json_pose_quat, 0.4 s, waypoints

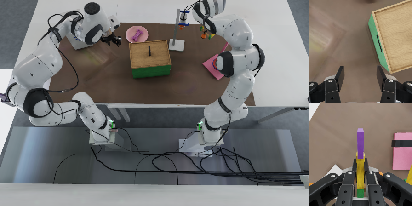R 675 -367 250, 15 -24 -96, -82 -58 1, 13. L 426 280 315, 23 -5 -97, -18 -98 1, 58. Camera -310 20 1193, 36 -1 -93, 1 -100 1
{"right": {"position": [0.675, -0.367, 0.250], "rotation": [0.072, 0.879, -0.455, 0.125], "gripper": 0.013}, "left": {"position": [0.426, 0.280, 0.315], "rotation": [0.013, 0.989, -0.090, 0.120], "gripper": 0.058}}

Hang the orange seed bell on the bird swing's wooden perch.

{"right": {"position": [0.655, -0.379, 0.251], "rotation": [0.074, 0.882, -0.450, 0.124], "gripper": 0.000}, "left": {"position": [0.425, 0.280, 0.315], "rotation": [0.013, 0.989, -0.091, 0.118]}}
